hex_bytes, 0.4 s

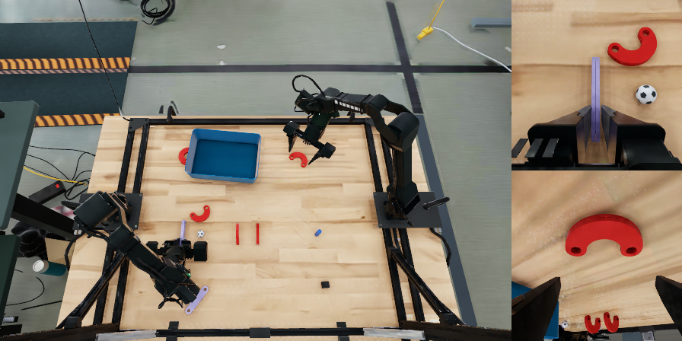R 166 989 490, -34 82 -46, 81 1 -58, 79. L -233 1017 197, 0 77 64, 100 0 0, 9. Camera 1036, 1 92 40, 100 -1 0

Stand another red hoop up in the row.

83D7FB8367EB7F882F0207E87FE826800800800FFF
